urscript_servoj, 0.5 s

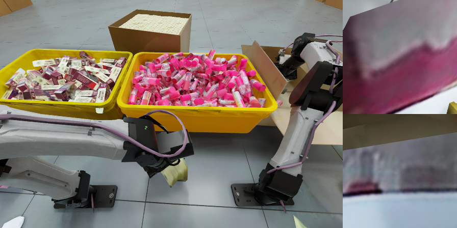R joints -25 139 136 -59 -4 -11, 525 -548 125, 45 -13 -88, -23 -97 3, 79. L joints -78 86 58 -53 -13 -111, 94 42 86, 26 -10 -96, 53 -82 22, 57. Camera -87 13 566, 64 -1 -77, -1 -100 0
servoj([-0.4448, 2.4216, 2.3713, -1.0379, -0.0689, -0.1985]) # right
rq_move(42) # right
servoj([-1.3645, 1.4940, 1.0110, -0.9337, -0.2302, -1.9331]) # left
rq_move(102) # left

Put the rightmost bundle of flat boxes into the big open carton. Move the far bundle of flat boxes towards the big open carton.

servoj([-0.4408, 2.5058, 2.3470, -0.9908, -0.1172, -0.2852]) # right
rq_move(152) # right
servoj([-1.4261, 1.6363, 1.0647, -0.7603, -0.2290, -1.8974]) # left
rq_move(197) # left
